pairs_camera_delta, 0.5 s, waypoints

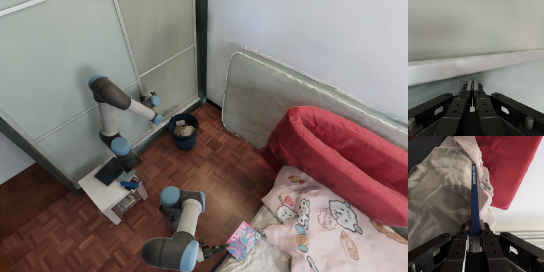R 140 679 1431, 96 -22 16, 0 -58 -81, 11. L -520 -295 1941, -59 -12 80, 42 80 43, 1. Camera 1969, 0 -58 -81

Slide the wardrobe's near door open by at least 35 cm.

R: position x=+2 y=-15 z=-22 rotation rx=-0.1 ry=-0.2 rz=+0.0 grip=-10 | L: position x=+3 y=+0 z=+0 rotation rx=+0.1 ry=-0.2 rz=+0.0 grip=-1
